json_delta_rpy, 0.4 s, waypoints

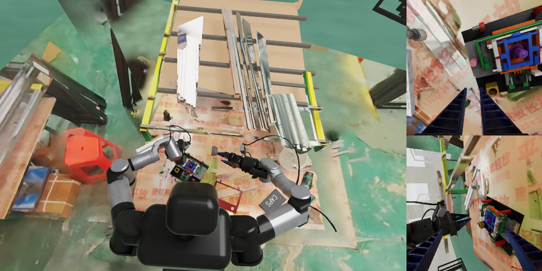R 421 -146 199, 42 80 -43, -12 -42 -90, 103. L 417 127 107, 13 0 -99, -68 -73 -9, 23. Camera 10 -49 1379, 42 1 -91, 5 -100 1

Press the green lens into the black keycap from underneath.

{"right": {"position": {"x": 28.7, "y": 1.5, "z": 15.2}, "rotation": {"roll": 12.2, "pitch": 18.0, "yaw": -27.6}, "grip": 1.00}, "left": {"position": {"x": -46.6, "y": 70.0, "z": -24.5}, "rotation": {"roll": 10.5, "pitch": 14.2, "yaw": -21.9}, "grip": 0.28}}
